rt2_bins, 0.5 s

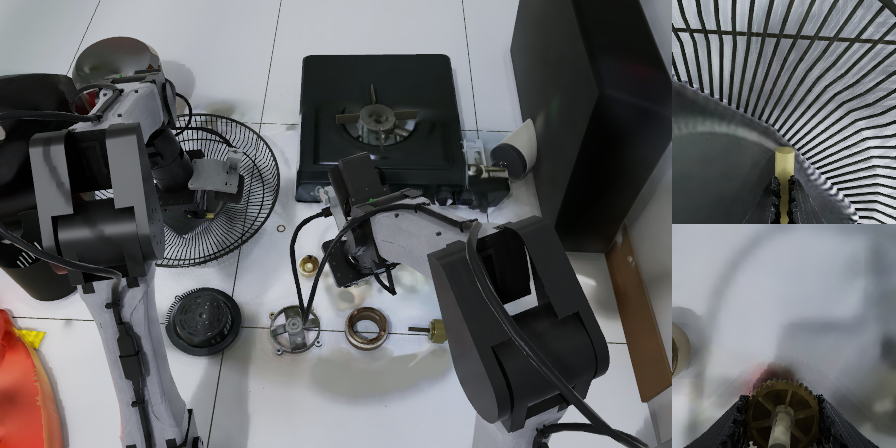R 340 10 17, 29 17 -94, 50 -87 0, 33. L 403 264 24, 2 -17 -99, -99 -12 0, 6. Camera -96 -17 779, 55 7 -83, 12 -99 0

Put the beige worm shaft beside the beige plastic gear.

0 128 128 128 128 128 128 115 124 119 173 128 127 140 255
